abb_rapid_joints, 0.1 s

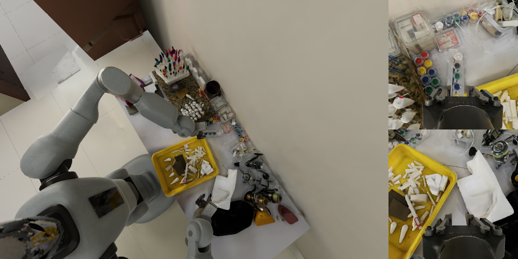R joints 34 15 -93 130 122 -42 45, 359 -250 162, 29 10 -95, 34 -94 0, 29. L joints -22 -63 97 -86 -124 24 -26, 563 43 58, 35 -21 -91, -50 -86 0, 33. Camera 409 -52 1141, 10 14 -99, 83 -56 0
T_ROB_R: MoveAbsJ [34.5,14.8,-92.7,129.7,122.2,-41.6,44.8], vmax, fine, tool0;
T_ROB_R: g_MoveTo 28.9;
T_ROB_L: MoveAbsJ [-22.4,-63.3,96.8,-85.5,-124.1,24.3,-26.1], vmax, fine, tool0;
T_ROB_L: g_MoveTo 33.1;

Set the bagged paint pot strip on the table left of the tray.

T_ROB_R: g_MoveTo 29.6;
T_ROB_L: MoveAbsJ [-21.6,-63.6,96.9,-84.4,-123.3,23.6,-25.3], vmax, fine, tool0;
T_ROB_L: g_MoveTo 34.2;
